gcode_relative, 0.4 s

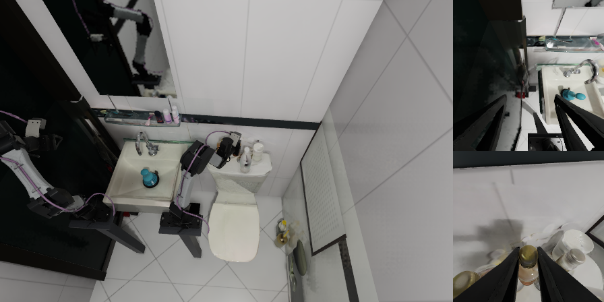R 476 -493 195, 84 -42 -36, -44 -90 0, 25. L 217 324 494, 74 0 -67, 0 -100 0, 72. Camera -338 -482 1302, 56 4 -83, 7 -100 0

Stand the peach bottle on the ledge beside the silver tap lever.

T1 G91 G1 X0.1 Y-0.5 Z-0.1 A0.4 B0.1 C0.0 S0.0
T2 G91 G1 X0.0 Y0.0 Z0.0 A0.0 B0.0 C0.0 S71.2
